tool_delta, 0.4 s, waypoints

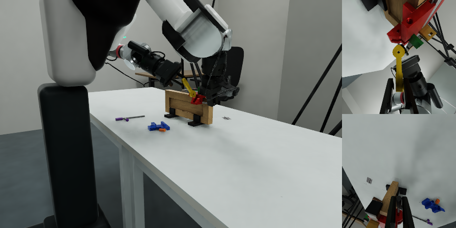R 167 203 993, 16 97 20, -75 25 -62, 11. L 48 124 1026, 81 50 -31, 59 -65 48, 15. Camera 328, 0 25 97, 100 0 0

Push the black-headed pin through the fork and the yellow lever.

R500500500500500500489 L508502507500500500485
